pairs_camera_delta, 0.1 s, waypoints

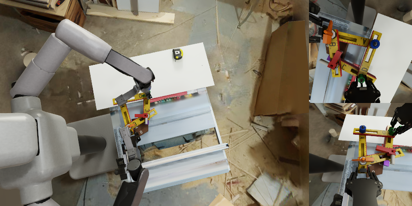R -126 166 1058, -18 -46 87, 96 -28 5, 36. L -44 -47 1073, 1 20 98, -53 -83 17, 26. Camera 1135, 0 -19 -98

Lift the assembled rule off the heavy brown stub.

R: position x=-13 y=-32 z=+5 rotation rx=+0.2 ry=+0.0 rz=+0.1 grip=-7 | L: position x=-12 y=-31 z=+6 rotation rx=+0.3 ry=-0.3 rz=+0.4 grip=-7
